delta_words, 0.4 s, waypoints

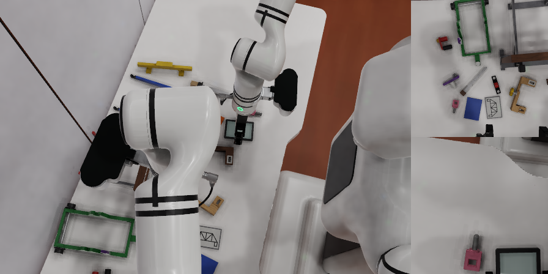R 86 937 398, 0 100 0, -12 0 -99, 62. L -39 668 155, 0 100 0, 30 0 95, 62. Camera 949, 0 93 37, 100 0 0

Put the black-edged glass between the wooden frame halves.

R up 1 tipaway 0 close 41 L tipaway 0
